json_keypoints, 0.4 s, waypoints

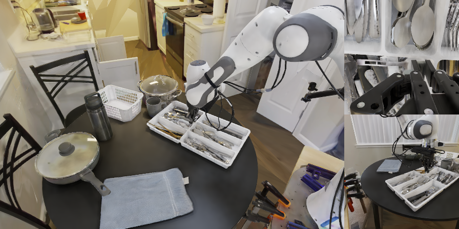R 642 -110 87, 5 -4 -100, -14 99 -4, 14. Camera 198 559 785, 51 -58 -63, -76 -65 -1
{"arm": {"points": [636.1, -105.1, 207.1, 644.7, -126.5, 88.1, 639.8, -92.5, 86.6]}}

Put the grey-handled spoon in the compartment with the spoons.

{"arm": {"points": [559.0, -105.5, 221.4, 564.3, -126.1, 102.9, 561.9, -106.2, 101.0]}}
